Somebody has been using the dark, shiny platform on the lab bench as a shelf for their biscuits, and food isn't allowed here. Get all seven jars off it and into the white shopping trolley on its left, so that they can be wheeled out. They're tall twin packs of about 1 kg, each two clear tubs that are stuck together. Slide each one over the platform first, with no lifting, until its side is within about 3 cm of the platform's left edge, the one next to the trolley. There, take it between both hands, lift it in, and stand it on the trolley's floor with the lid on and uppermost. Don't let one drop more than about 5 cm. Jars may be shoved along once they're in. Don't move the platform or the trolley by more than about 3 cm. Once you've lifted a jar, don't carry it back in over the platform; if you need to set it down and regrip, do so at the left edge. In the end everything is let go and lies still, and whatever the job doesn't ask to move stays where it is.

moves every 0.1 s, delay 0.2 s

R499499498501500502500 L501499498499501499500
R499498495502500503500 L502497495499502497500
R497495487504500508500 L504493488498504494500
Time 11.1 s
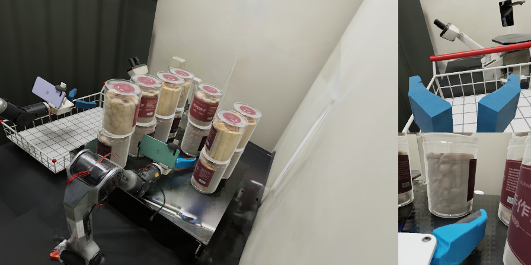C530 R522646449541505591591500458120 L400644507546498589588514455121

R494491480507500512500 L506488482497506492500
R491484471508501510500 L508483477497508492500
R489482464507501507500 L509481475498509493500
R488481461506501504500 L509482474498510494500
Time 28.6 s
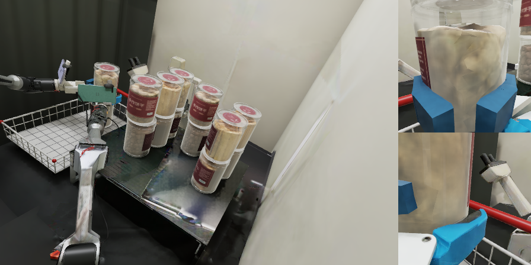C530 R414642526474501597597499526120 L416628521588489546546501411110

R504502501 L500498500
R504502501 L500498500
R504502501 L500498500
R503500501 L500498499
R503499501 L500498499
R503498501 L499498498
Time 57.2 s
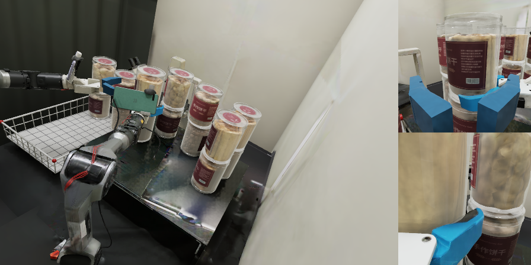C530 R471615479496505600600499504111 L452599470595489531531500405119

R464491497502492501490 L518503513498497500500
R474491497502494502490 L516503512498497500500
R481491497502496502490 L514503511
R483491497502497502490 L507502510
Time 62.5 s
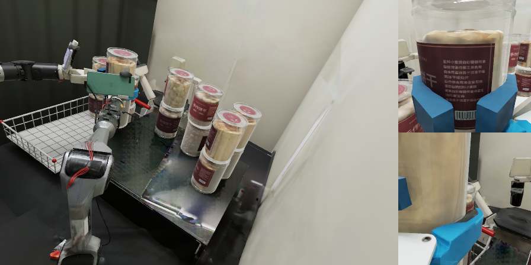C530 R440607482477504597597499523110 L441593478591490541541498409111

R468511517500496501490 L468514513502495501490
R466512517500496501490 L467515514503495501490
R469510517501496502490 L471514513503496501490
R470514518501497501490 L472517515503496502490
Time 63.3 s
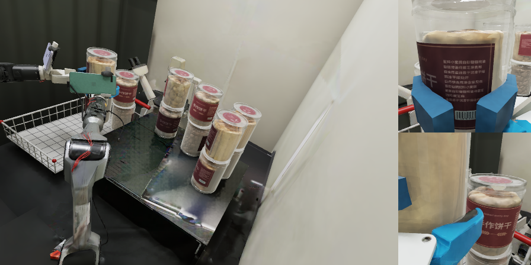C530 R416617493468504595595499532110 L418603488586490550550499414111

R481523522 L482526519
R483526524499498501490 L484529521501498501490
R484528526 L486530523
R488522523500498500490 L489525520
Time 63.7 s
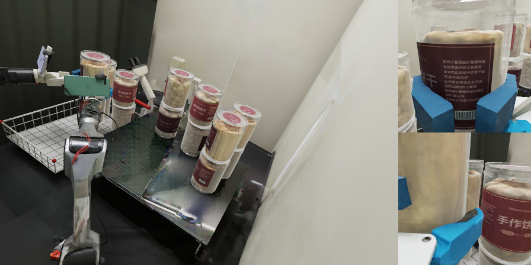C530 R409626499465504594594500535110 L411612495585491552553499415111

R492523523 L492525519502499500490
R494522521 L495524518
R497516517500499500490 L497518514
R500515514 L500517511502500499490
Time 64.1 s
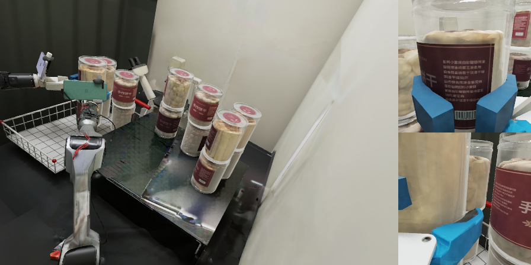C530 R405634505464504593593501536110 L407619501584492554554499416111

R501514512500499500490 L502515508
R502512511 L502513507503499499490
R502509509 L502510505503500499490
R503507506500499500490 L503509502
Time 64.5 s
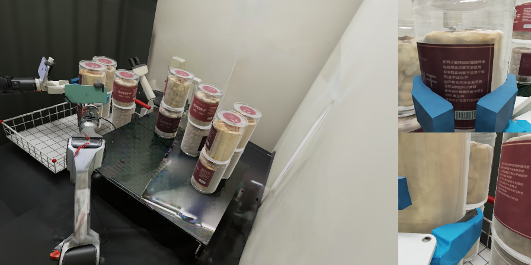C530 R404640509463505593593501537110 L407626505583492555555498416111

R503506505 L504507501503500499490
R503506504 L504507500
R504506504 L504507500503500500490
R504507504500499500490 L505509500
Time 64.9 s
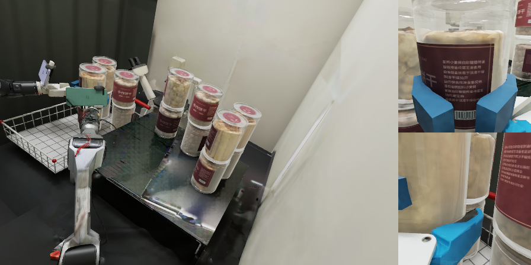C530 R404642510462505593593500538110 L406628506583491555556498417111

R504509503 L505510500
R505509503 L505509500
R504509503 L504509499
R504509502 L504509499
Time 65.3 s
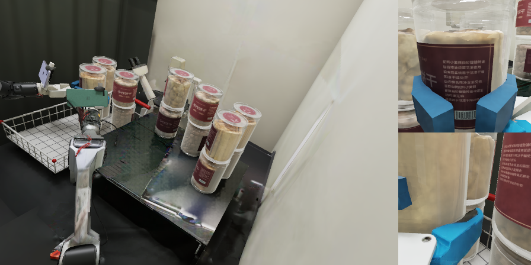C530 R404643510462503592592499538110 L407628506582490556556500417111

R504508502 L504509499
R504508502 L504509499
R504509502 L504509499
R503508502 L503509499
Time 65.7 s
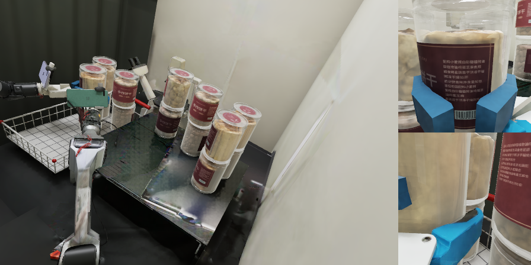C530 R405643510462502592592500538110 L407628506582489556556500417111

R502508502 L502508499
R502508501 L502507499
R502507501 L502507499
R502507501 L502507499
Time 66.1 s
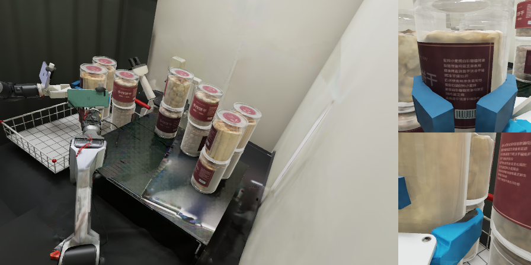C530 R405643511461502592592500539110 L407628506582488556556500417110

R502507501 L502507499
R502506501 L502506499
R501506501 L501506499
R501506501 L501506499
R502505501 L501505499
R501505501 L501505499
R501505501 L501505499
R501505501 L501505499
R501505500 L501505499
R501504500 L500504500
R501504500 L500504500
R501504500 L501504500
R501504500 L501504499
R501503500 L501504500
R501504498 L501502500
R501505495 L501499501
R500505495499500500514 L501500501499499500514
R500505496499500500511 L500500501499499500511
R500504496499500500509 L500500502499499500509
